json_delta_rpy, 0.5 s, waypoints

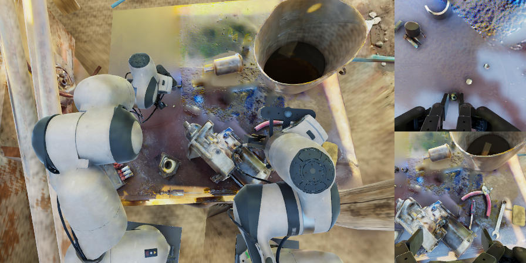R 343 -151 388, 44 1 -90, 1 -100 0, 89. L 577 269 15, 0 0 -100, -70 -71 0, 20. Camera 94 3 1139, 32 6 -95, 11 -99 -3

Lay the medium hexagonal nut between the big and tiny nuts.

{"left": {"position": {"x": -11.9, "y": 0.1, "z": 70.9}, "rotation": {"roll": 0.2, "pitch": -0.1, "yaw": -0.4}, "grip": 0.67}}
